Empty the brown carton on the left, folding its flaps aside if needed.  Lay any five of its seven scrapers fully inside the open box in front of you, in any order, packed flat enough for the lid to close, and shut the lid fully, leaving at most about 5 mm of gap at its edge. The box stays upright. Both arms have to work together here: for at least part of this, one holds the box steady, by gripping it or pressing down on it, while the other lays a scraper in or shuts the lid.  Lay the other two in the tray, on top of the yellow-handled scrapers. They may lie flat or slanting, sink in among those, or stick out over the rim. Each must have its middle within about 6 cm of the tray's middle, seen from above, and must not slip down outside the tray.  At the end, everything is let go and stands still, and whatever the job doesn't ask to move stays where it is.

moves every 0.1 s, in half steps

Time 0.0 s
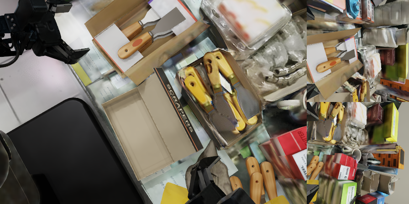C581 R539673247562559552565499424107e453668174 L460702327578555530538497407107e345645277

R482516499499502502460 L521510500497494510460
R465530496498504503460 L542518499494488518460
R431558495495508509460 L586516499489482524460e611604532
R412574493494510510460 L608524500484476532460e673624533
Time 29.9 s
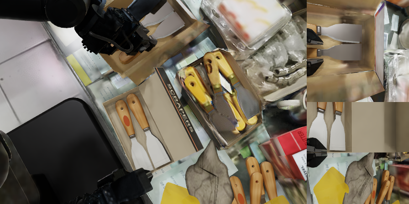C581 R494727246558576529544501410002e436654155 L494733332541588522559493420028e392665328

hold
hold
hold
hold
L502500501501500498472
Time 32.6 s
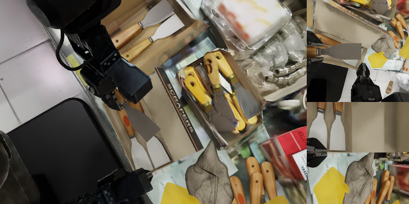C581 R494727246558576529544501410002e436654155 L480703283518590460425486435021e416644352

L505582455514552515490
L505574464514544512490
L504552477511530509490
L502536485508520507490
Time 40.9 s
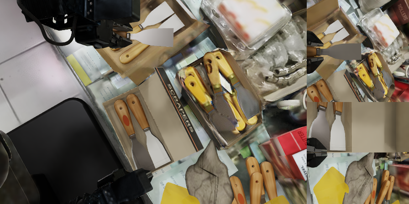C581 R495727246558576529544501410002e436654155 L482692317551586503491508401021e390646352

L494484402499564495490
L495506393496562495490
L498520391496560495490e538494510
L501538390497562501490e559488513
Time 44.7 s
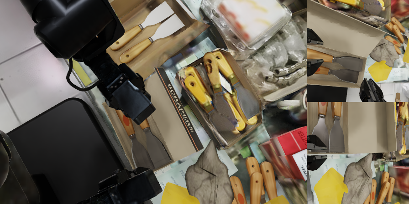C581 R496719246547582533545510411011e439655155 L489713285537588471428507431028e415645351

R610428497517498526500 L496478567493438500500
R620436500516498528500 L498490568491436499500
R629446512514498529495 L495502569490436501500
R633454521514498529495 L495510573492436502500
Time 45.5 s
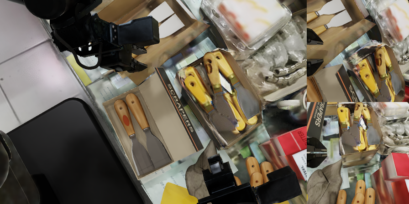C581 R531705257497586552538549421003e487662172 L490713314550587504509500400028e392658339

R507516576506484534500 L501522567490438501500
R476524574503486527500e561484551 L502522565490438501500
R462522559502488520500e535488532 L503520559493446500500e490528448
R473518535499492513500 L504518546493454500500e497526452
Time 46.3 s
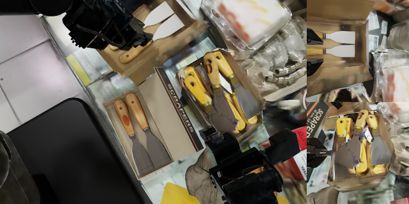C581 R526710271475582552535558426003e500659183 L491718331542588523559493420028e389665327

Re507494492
hold
hold
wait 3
R490498494 L505522503
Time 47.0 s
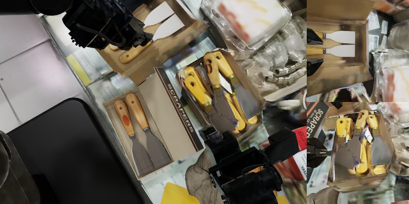C581 R526710271475582552535558426003e500658182 L492719331542588523559493420028e389665327

R478496490 L512544507
R469488482 L512556507
R467480481 L512558503
R460478477 L507552500
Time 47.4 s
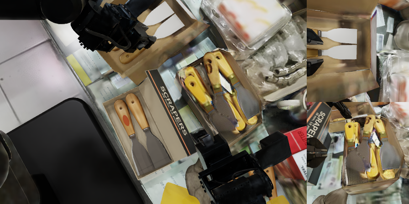C581 R521707269475582552535558426003e497659178 L493729332542588523559493420028e391665326

R453478473 L504544498
R440490468 L501530498
R432502466 L501522498
R425520466e444504454 L504510498
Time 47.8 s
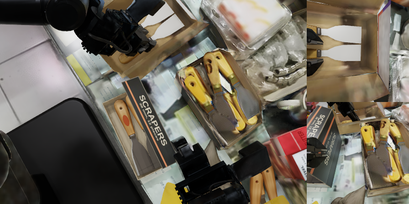C581 R509704264476582553535558426003e488660169 L494736332542588523559493420028e392666325

R423530470e439504458 L504504498
R427546474
R433556480
R447562488
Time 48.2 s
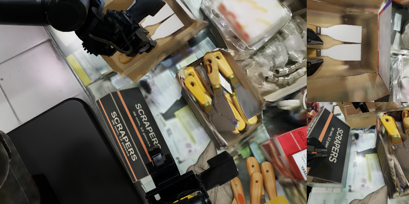C581 R496713260476582552535557426003e477662164 L494736332542588523559493420028e392666325

R459564495
R476558498
R483550497
R490538497
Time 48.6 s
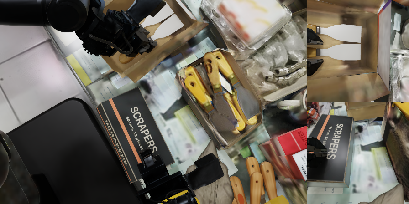C581 R493723260476582552535558426003e472663165 L494736332542588523559493420028e392666325

R492528498
R495516497
R497508498
R498506496
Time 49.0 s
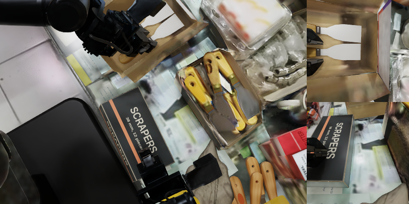C581 R492725260476581553535558426002e472664165 L494736332542588523559493420028e392666325

R496506495
R496506495
R498506496
R498506496
R498506496
R495482493 L500500500502498501472
R494458490499500497500 L500500500502498501472
R494440458507508488500 L498476499500500500480
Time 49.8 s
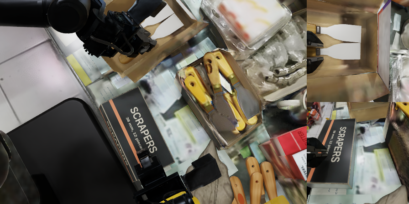C581 R492720258478581554535558427002e469662162 L494736332541588523560493420021e392666325

R492438422510516478500 L497454501500500500480
R481452401508518479500 L504416500501502498480
R475462407506516482500 L506392497501506498490
R481476429504512489500 L518386473504524498490
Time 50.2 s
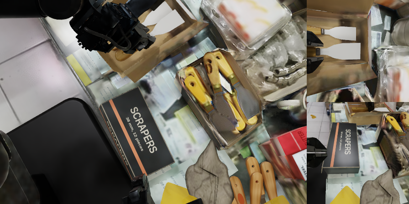C581 R491710245495580560536558427002e454652147 L494723330541589522558493419021e392665326

R485482450502510492500 L526392455508538498490
R493492473500506496500 L534406437508548498490
R494498490 L541420429508554498490
L552432426506556497490e585482526
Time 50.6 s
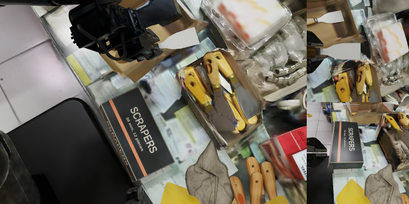C581 R488708238500579561535557426002e446646143 L500703315546588509524498403021e404662332

L563438423505554496490
L578452429504552498490
L593462431501550498490e626446526
L603474437500548500490e631430525
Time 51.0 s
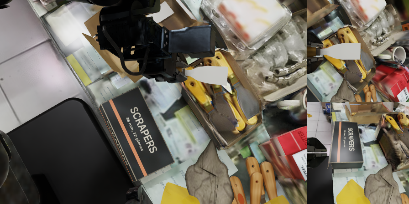C581 R489708239500579561535557426002e446646143 L515696299547588491486497401021e426655335

L604482444502546504490
L592496444505542507490
L584508447505536507490
L563526458507530508490e588418488
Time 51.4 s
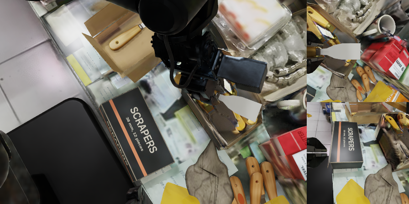C581 R489708238500579561535557426002e446646143 L532698286537590478459495409021e448642333

L550536469508524507490e572426484
L530544492509514505490
L514546499506506501490
L503538502
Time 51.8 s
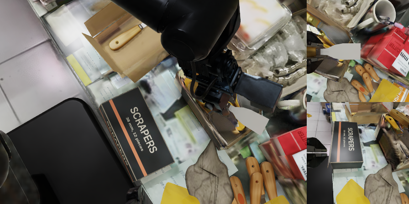C581 R489708238500579561535557426002e445646143 L537706284533592479451497413021e456634331

L497528501
L498514499
L500506500
hold
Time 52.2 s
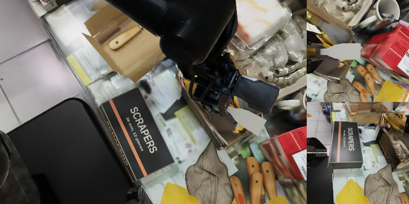C581 R489708238500579561535557426002e445646143 L537709284533592478451497413021e456635330

hold
hold
L500500500500500500514
L500498500500500500507
L500498500500500500505
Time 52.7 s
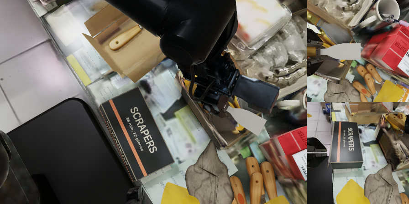C581 R489708238500579561535557426002e445646143 L537709284533592479451497413028e456635330

hold
hold
hold
L493474505498498499500
L487446511
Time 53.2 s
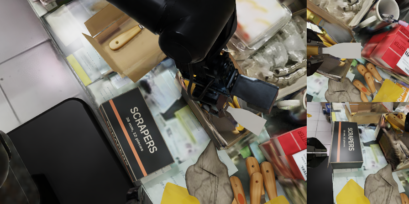C581 R489708238500579561535557426002e445646143 L536706284533592478451497413028e453636332

L461442544498480492500
L439450571497464485500
L416492590498452487500e373560565
L412516588499448490500e367554550
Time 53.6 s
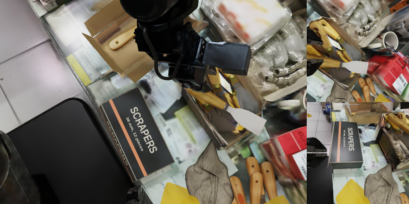C581 R489708238500579561535557426002e445646143 L524698299546588490477501403028e436644342

L410538592501448494500
L412546585502448497500
L411552583502448501500
L409554582502448501500
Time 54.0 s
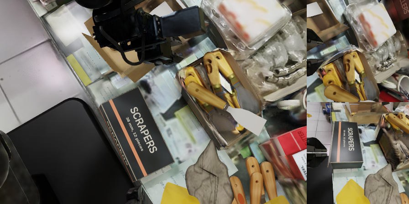C581 R489708238500579561535557426002e445646143 L508706317549586510514504401028e412651346

L410552584501446503500
L407552581501446505500e402520483
L418546570501450505500e421518477
L425542558499456506500
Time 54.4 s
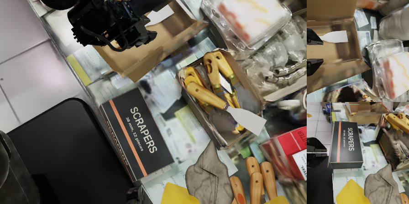C581 R489708238500579561535557426002e445646143 L492715333540587528549506413028e395654344

L446530543500470504500
L462520529500480504500
L482510515501490503500
L494504506
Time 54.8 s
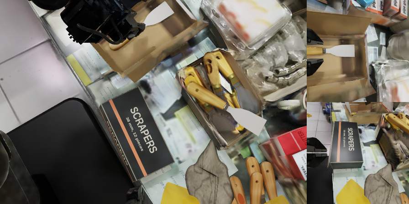C581 R489708238500579561535557426002e445646143 L486718338534588533559507420028e390655343

hold
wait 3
L502522508
L504544514
L503558511
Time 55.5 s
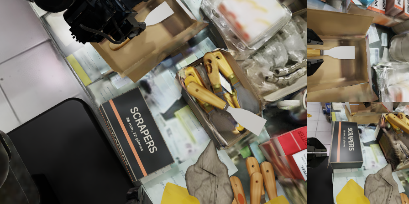C581 R489708238500579561535557426002e445646143 L487724340534588533559507420028e390655342

L504560509500502500500
L502552504
L499544502
L501532498
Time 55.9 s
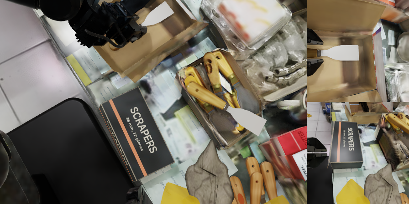C581 R489708238500579561535557426002e445646143 L487734341535588533559507419028e392657340

L498524499
L501512498
hold
hold
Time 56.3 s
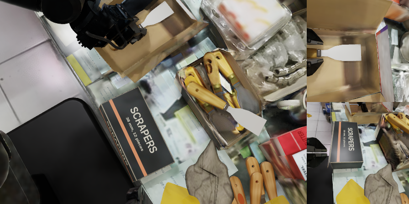C581 R489708238500579561535557426002e445646143 L487736341535588533559507419028e392658339

hold
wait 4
L500500500500500500472
L500500500500500500472
L500500500500500500479
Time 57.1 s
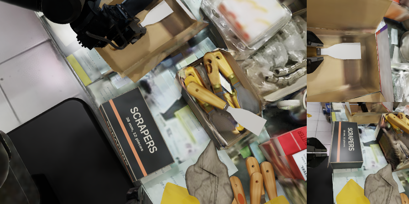C581 R489708238500579561535557426002e445646143 L487736341535588533559507419021e392658339

L500500500500500500479
L500500500500500500479
L500476500
L500452500
L505412496500504500490
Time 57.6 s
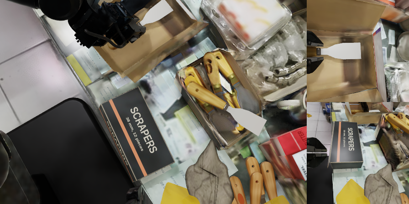C581 R489708238500579561535557426002e445646143 L487732340534588533559507419021e392657340

L505386491500506500490
L519378463504520498490
L525388436505532499490
L536404413504542500490
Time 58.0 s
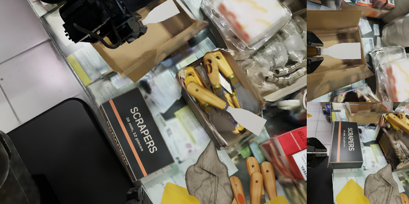C581 R489708238500579561535557426002e445646143 L489708331537588528544510411021e395653345

L544416408507548500490
L566432409505550499490
L584446414504552498490
L604460431502550497490
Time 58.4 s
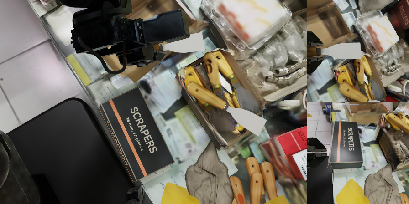C581 R489708238500579561535557426002e445646143 L502697312545588515510512401021e414652344

L616472440500548496490
L621482450501544498490
L619488449502544501490
L610498450501538505490
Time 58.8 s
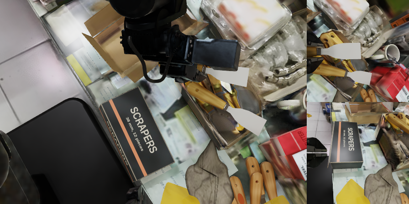C581 R489708238500579561535557426002e445646143 L526695300548588499478511403021e437645340

L599506453502534508490e613418475
L579522460503528511490e596420474
L564532477508524509490
L536544486506514506490
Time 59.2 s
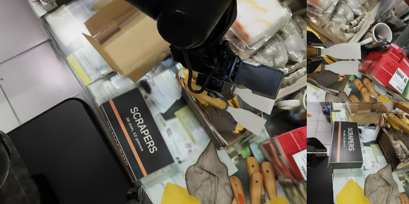C581 R489708238500579561535557426002e445646143 L540701292541591491459509409021e455633334

L516548496503504502490
L501544503
L497534501
L498516499
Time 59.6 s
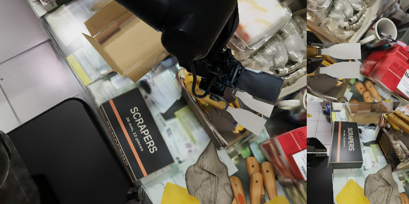C581 R489708238500579561535557426002e445646143 L542707292540591492458510410021e456633331

L498506499
hold
hold
L498500499500500500514
L498500499500500500507
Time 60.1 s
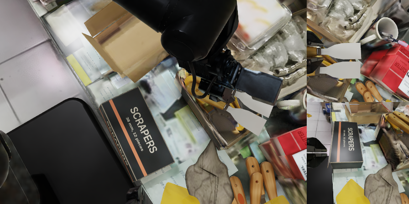C581 R489708238500579561535557426002e445646143 L541708292540591492458510410025e456633331

L498502499500500500505
hold
hold
hold
L495478501
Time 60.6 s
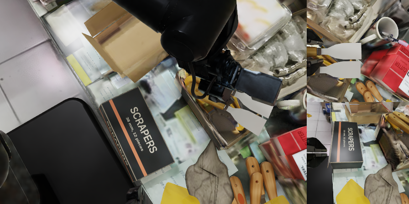C581 R489708238500579561535557426002e445646143 L541708292540591492458510410028e455633332

L489456503
L466440522
L445436540
L437450549
